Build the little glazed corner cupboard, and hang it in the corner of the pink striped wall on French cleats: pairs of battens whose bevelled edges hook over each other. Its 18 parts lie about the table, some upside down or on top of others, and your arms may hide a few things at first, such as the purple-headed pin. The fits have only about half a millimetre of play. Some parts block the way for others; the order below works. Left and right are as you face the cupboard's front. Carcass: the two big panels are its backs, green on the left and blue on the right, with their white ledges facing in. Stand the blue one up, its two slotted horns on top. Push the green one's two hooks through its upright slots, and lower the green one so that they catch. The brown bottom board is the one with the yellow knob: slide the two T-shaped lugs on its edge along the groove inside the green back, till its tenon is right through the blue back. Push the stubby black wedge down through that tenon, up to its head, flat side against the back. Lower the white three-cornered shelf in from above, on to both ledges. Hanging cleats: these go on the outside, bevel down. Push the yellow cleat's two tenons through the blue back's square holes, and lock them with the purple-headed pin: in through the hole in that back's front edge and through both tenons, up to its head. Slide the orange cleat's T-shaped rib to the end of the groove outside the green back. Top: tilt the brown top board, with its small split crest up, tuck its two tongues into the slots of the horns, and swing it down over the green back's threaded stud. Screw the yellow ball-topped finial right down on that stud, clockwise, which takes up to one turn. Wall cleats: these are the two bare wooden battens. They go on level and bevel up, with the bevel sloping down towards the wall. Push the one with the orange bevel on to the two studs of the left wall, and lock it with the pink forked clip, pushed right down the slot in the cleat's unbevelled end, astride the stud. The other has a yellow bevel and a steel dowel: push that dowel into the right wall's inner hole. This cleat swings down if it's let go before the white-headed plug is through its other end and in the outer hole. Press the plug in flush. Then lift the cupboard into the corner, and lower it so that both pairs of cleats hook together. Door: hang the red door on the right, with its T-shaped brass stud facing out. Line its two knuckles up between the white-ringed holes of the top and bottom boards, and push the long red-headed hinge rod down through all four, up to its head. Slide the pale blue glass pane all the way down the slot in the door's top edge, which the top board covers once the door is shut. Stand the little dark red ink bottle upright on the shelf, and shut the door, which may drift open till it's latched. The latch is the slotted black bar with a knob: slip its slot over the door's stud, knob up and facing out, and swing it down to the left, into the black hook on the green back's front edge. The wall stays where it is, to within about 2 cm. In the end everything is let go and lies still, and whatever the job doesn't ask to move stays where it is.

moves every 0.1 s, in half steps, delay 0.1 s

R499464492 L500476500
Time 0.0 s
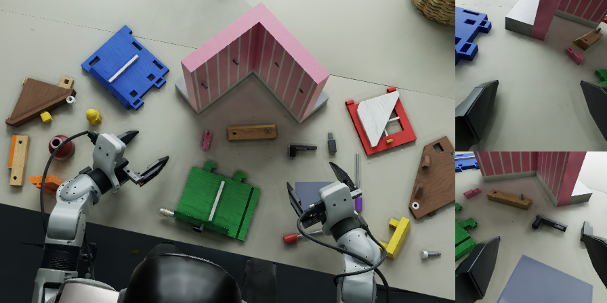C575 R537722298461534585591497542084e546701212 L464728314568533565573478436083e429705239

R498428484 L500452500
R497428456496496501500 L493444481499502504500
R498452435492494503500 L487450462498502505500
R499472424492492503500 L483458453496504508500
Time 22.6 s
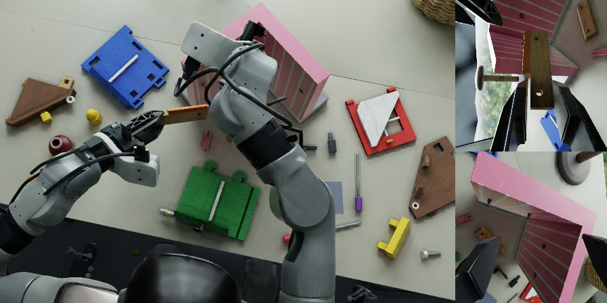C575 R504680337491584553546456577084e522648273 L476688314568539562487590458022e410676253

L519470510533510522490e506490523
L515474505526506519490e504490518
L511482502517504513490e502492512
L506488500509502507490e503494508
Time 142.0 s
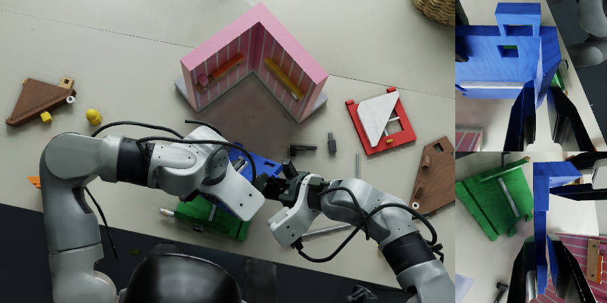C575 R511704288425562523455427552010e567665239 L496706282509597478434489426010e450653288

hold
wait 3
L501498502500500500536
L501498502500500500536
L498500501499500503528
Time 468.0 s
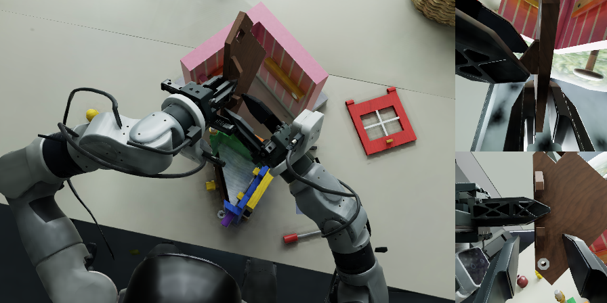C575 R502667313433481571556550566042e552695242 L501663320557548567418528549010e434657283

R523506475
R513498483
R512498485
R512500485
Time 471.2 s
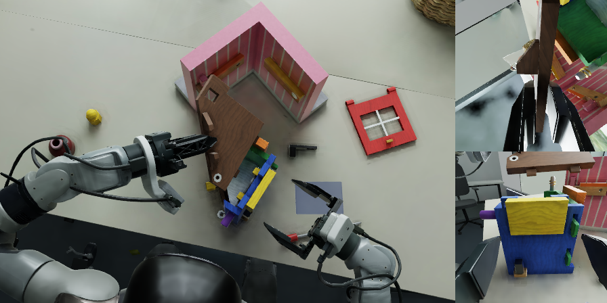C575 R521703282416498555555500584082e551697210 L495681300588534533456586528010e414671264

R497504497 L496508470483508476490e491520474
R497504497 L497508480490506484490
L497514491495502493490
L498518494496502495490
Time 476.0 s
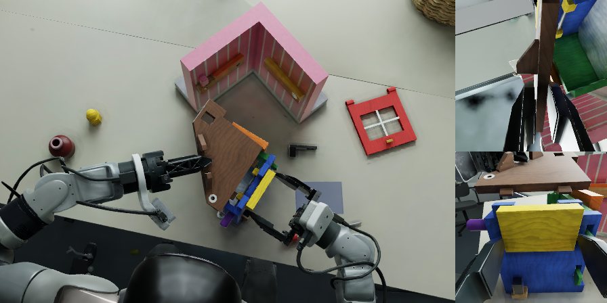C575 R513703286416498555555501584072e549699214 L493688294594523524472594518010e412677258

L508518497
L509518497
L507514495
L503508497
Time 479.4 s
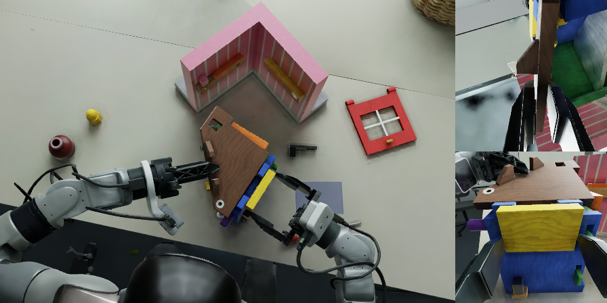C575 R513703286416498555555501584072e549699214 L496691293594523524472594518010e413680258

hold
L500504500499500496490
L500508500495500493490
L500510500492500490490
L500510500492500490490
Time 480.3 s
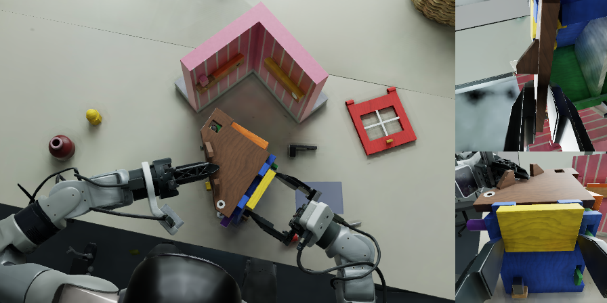C575 R513703286416498555555501584072e549699214 L496693293596516523481597513010e414683257

L498508501492500490490
L498508501492500488490
L498508501492500488490
L499512498492500488490
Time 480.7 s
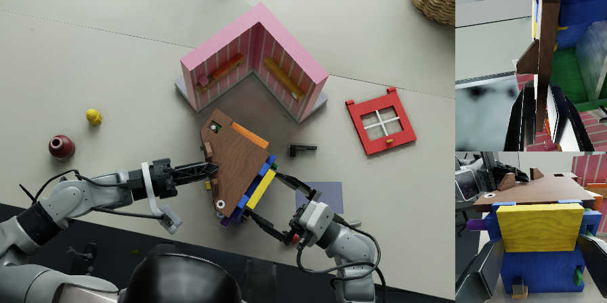C575 R513703286416498555555501584072e549699214 L496694293597511523486599510010e414685256

L499510498493498492490
L499510498495498498490
L499510498
L499510498
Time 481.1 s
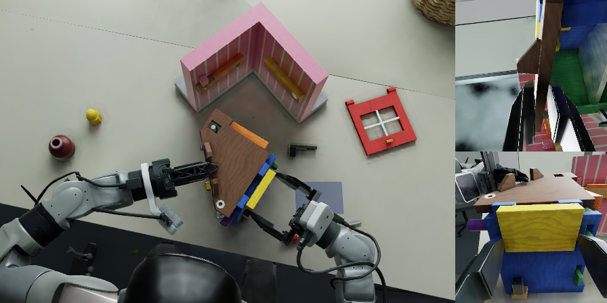C575 R513703286416497555555501584072e549699214 L496694293597507523491599509011e415686256

L499510498
L499510498
L499510498
L499510498
L499510498
L499510498
L499510498
L499510498
L499510498
L500508500497502503490
L500508500498504507490
L501508502498506507490
L501508502498506505490
L500508500494506502490
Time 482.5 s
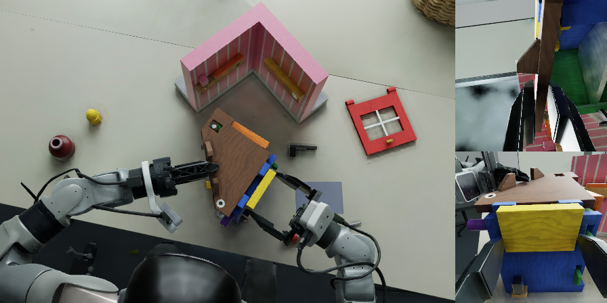C575 R513703286417498555555501583072e549699214 L497694294598508520490599510010e415686257

L499510498494504500490
L499510496494498500490
L496510495494492500490
L496508495496490501490
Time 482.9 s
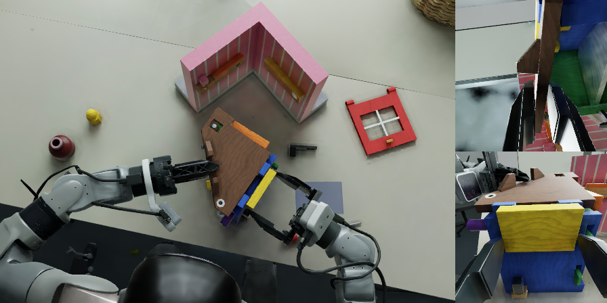C575 R513703286417498555555501583072e549699214 L497694293598507520491599509011e415686257

L498506494499490503490
L499508496499492503490
L498508494499494503490
L499508496496500501490
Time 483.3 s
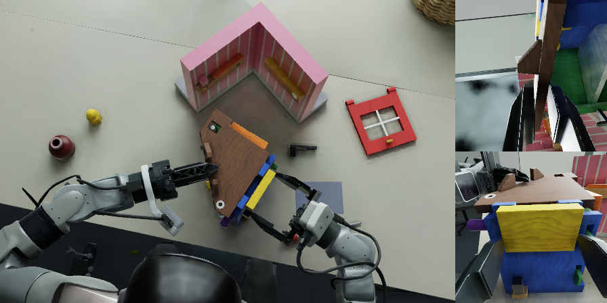C575 R513703286416498555555500584072e549699214 L496694293596506526491599507011e415686255

L500508500497506503490
L500502500497508499490
L500502500497506499490
L499502498497502499490
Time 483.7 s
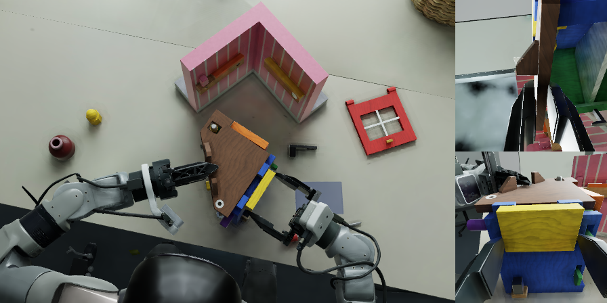C575 R513703286416498555554501584072e549699214 L496695293597508524490599507010e415686255

hold
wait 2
L501502497497500497490
L501506497494500494490
L499508498493500492490
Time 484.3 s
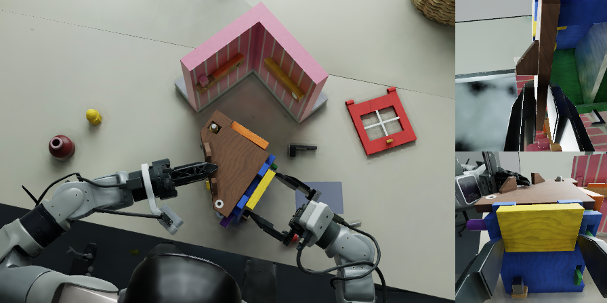C575 R513703286416498555555501584072e549699214 L496695293597506524492600505010e415687255

L499508498493500492490
L499508498493500492490
L499508498494500494490
L499506498496500495490
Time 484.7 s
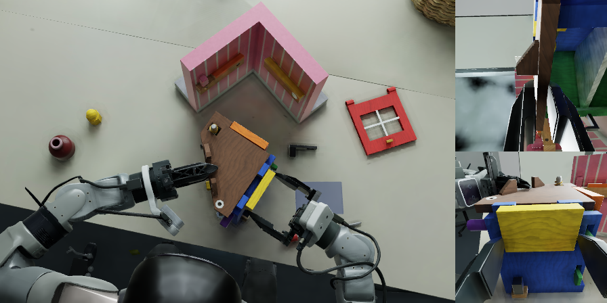C575 R513703286416498555555501584072e549699214 L496696293597502524497600501010e416688255

L499506498496500495490
L499506498
L499504498
hold
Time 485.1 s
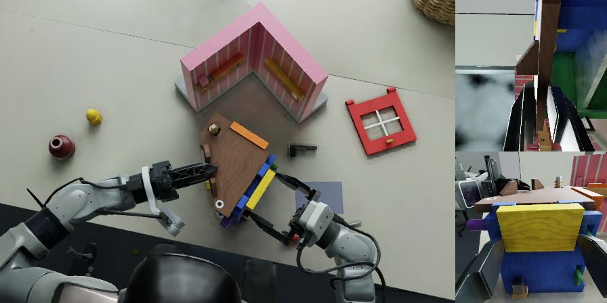C575 R513703286416498555555501584072e549699214 L496697293597500524500600499010e416689254

hold
hold
L501504497
L503504497501498502490
L503504497
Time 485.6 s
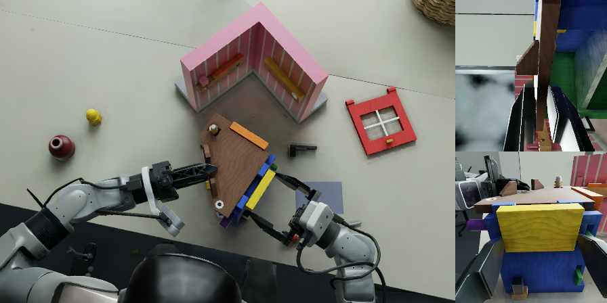C575 R513703286416498555555501584072e549699214 L496697293597500524500600500010e416689254

L501502497
hold
hold
hold
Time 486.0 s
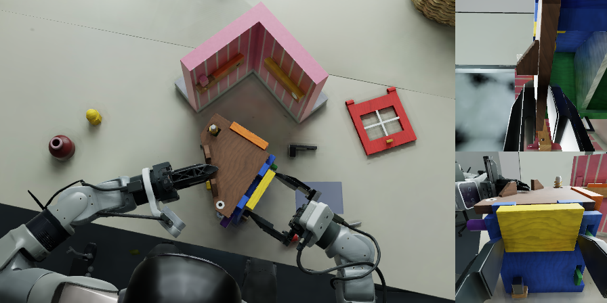C575 R513703286416498555555501584072e549699214 L496697293597500525500600500010e416689254

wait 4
L501502497500500500535
L501500497500500500535
L501496502501500497527
L500490506501498496508
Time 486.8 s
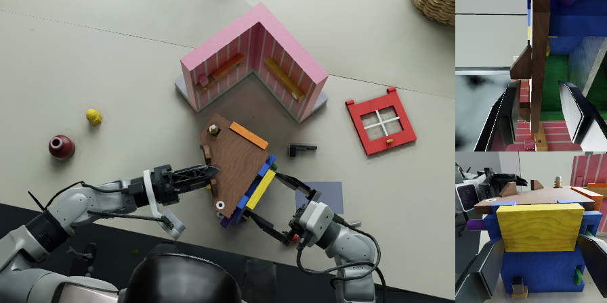C575 R513703286416498555555501584072e549699214 L497698292597503524497600499039e416689254

L500492506
L499496504
L501496502
hold
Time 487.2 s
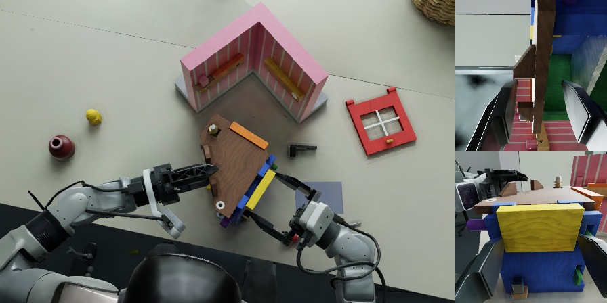C575 R513703286416498555555501584072e549699214 L497698292597501524499600499043e416689254

hold
L484500497
L470498494
L464498494
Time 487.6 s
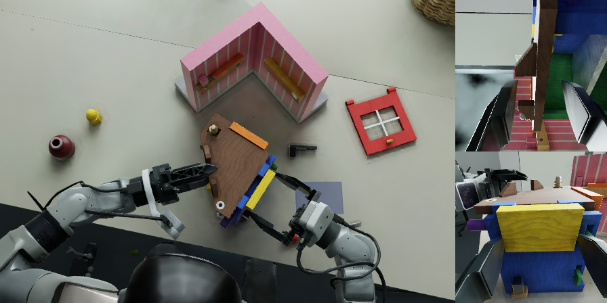C575 R513703286416498555555501584072e549699214 L495698292597501525499600499043e415689253

L478494497
L482496498
L482498498
L478500499
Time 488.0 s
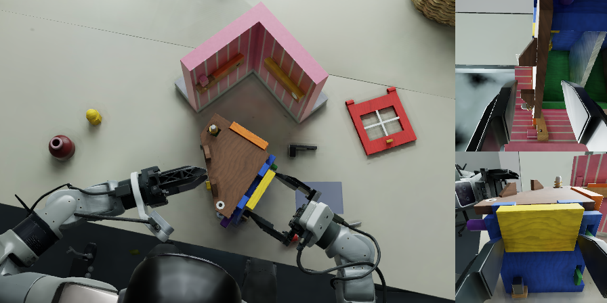C575 R513703286416498555555501584072e549699214 L491697291597501525500600499043e413685251

L480500498
L480500498
L480500498
L485500499
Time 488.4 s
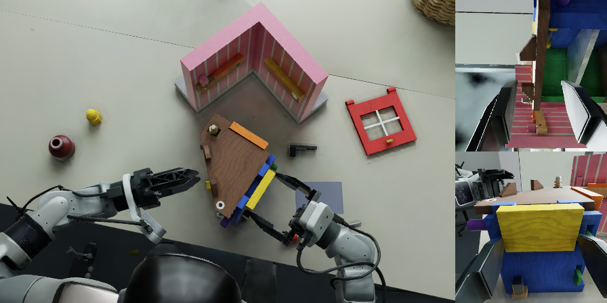C575 R513703286416498555555501584072e549699214 L488697290597500525500600499043e412683250

L492500501
L496502501
L496502501
L496502501
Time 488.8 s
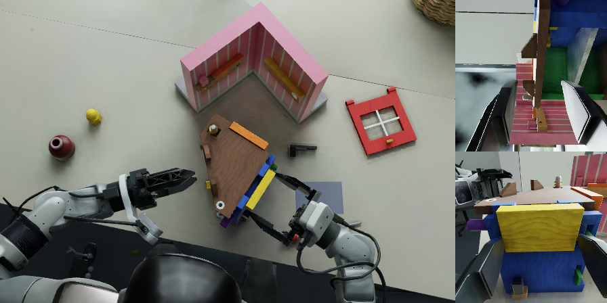C575 R513703286416498555555501584072e549699214 L487697290597500525500600499043e411682250

L496502501
hold
hold
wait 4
L482508510503498514515
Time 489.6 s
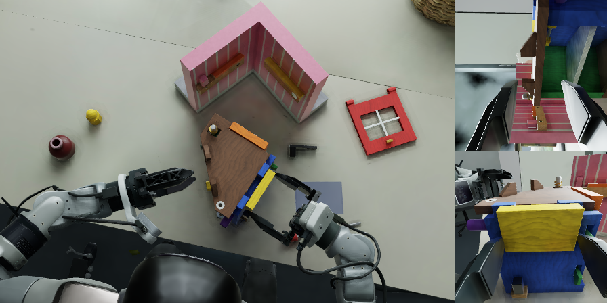C575 R513703286416498555555501584072e549699214 L487697290597501525499600499043e411681250

L466516523506496528515
L454522531508496540509
L453520536507494538500
L451522536508494540500
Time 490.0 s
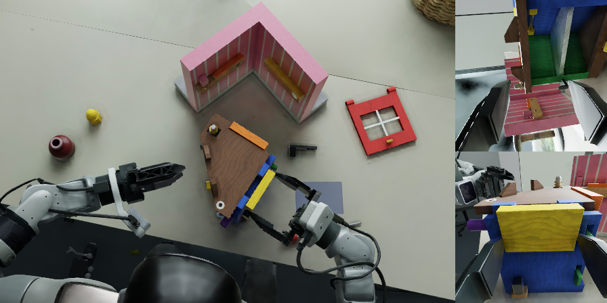C575 R513703286416498555555501584072e549699214 L480701294594520526478598503058e409674251

L451522536510494539500
L449522535510496539500
L449522537510496539500
L448522538510494541500
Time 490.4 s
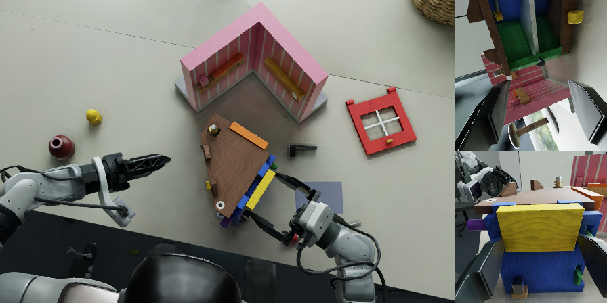C575 R513703286416498555555501584072e549699214 L471705299587540529456589507058e409668252

L448524538509494543500
L445524536509494543500
L443524537509494543500
L440530534507494544500
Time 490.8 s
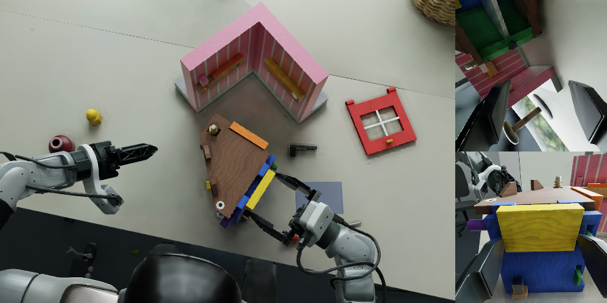C575 R513703286416498555555501584072e549699214 L463709305574559534435575511058e409664254

L441528536509494543500
L441528536509494543500
L440530534507494544500
L440528534507494544500
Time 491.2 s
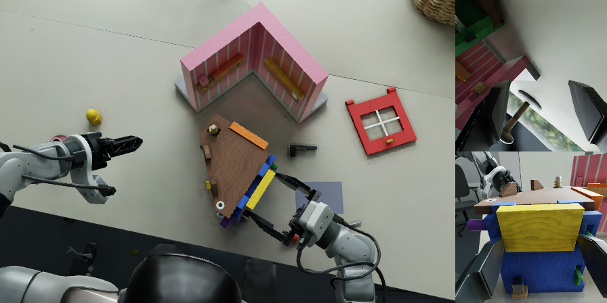C575 R513703286416498555555501584072e549699214 L455713310558572538420558513058e410664256

L439530532507494544500
L437530533508492546500
L438528535510492545500
L441524531508494542500
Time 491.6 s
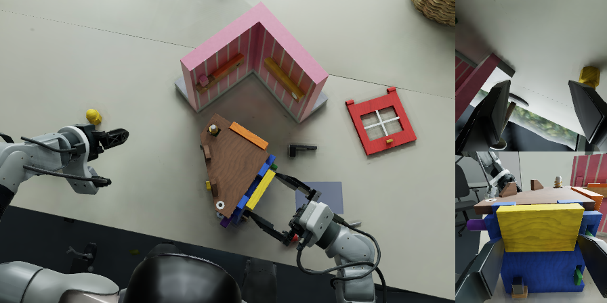C575 R513703286416498555555501584072e549699214 L445717316536583544407533513058e411666259

L446520528507494538500
L454516525507496532500
L470510517505496520500
L476506515503496516500
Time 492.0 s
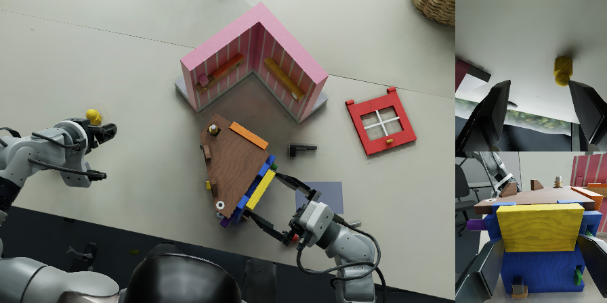C575 R513703286416498555555501584072e549699214 L438721320520586547402516513058e412668261

L477504514503496516500
L478502516505498515500
L477504514505498515500
L479502514505498513500
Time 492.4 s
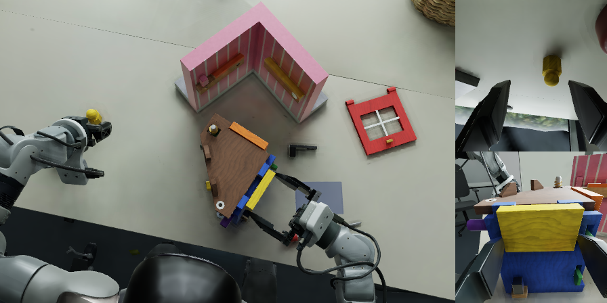C575 R513703286416498555555501584072e549699214 L435722321513587548401508512058e412669262

L480502516505498513500
L480502516505498513500
L487500511503498509500
L490498508502498506500
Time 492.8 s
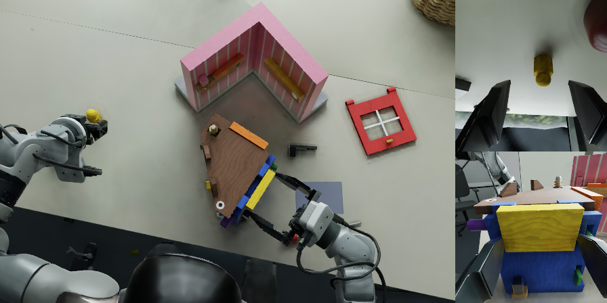C575 R513703286416498555555501584072e549699214 L433723322508587549401503512058e413670262

L494496506
L496494508
L498494507
L498494507
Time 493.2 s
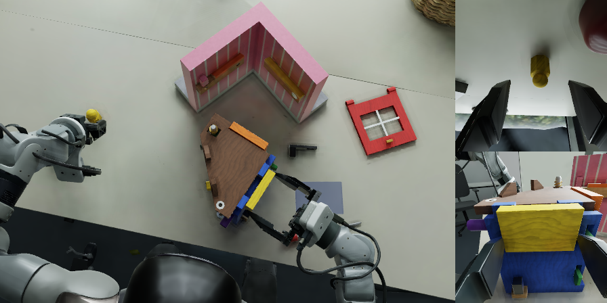C575 R513703286416498555555501584072e549699214 L433723323507587549401501512058e413670263

L497498503
hold
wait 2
L499514509
L501524515
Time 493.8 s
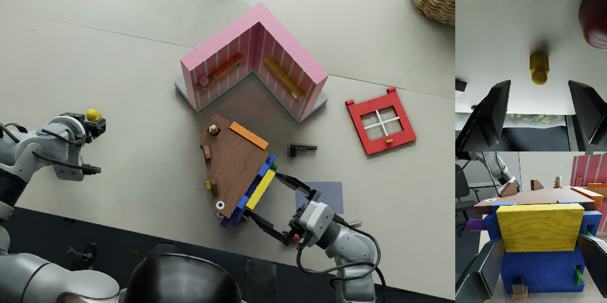C575 R513703286416498555555501584072e549699214 L432723323506586550401501511058e413670263

L501526515
L498520513501498502500
L498518511
L500516511
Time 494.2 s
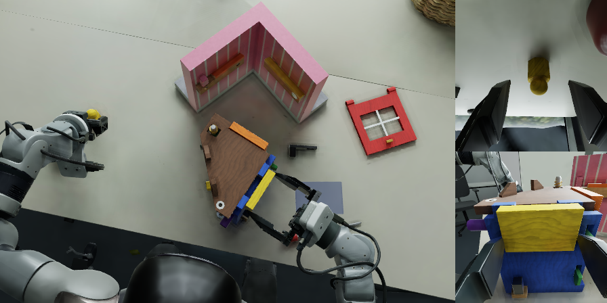C575 R513703286416498555555501584072e549699214 L432727326505586550401500510058e415673265

L498514511
L500514511
L500510506
L500510506
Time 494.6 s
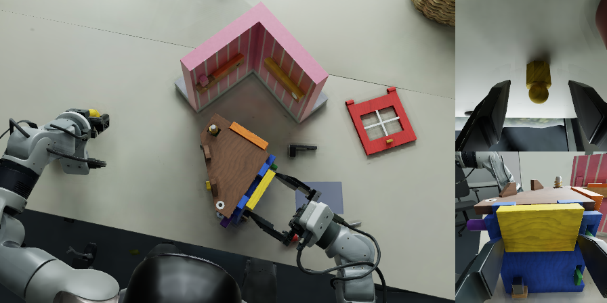C575 R513703286416498555555501584072e549699214 L432730328505586550400500510058e416675266

L503510508
L502510506
L501504502
hold
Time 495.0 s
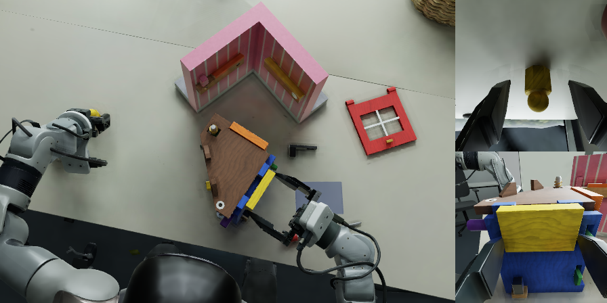C575 R513703286416498555555501584072e549699214 L432731328505586550400500510058e417676267

L504500501
hold
L504500501
L503498501501500497460
L503498501501500497460
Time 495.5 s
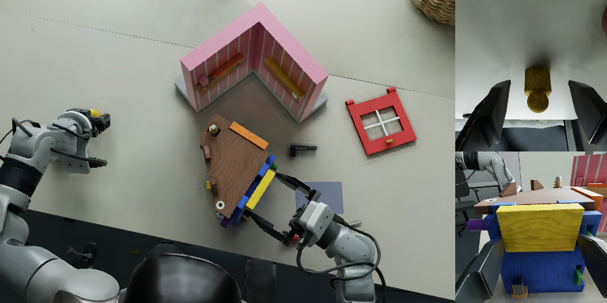C575 R513703286416498555555501584072e549699214 L432731328505586550400500510052e417676267

L503498501501500497460
L499500498500500500473
L499500498500500500475
L497500499500498500475
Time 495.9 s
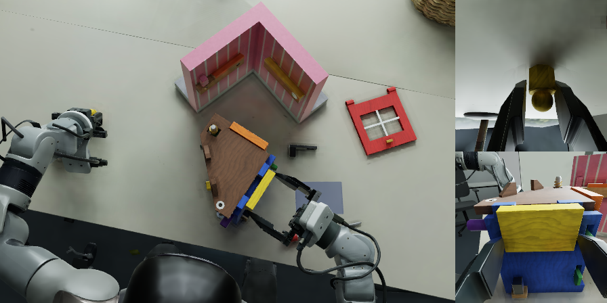C575 R513703286416498555555501584072e549699214 L433731329506586551401500510025e417676267

L498500501500498500475
hold
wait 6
L502490499
L499478498
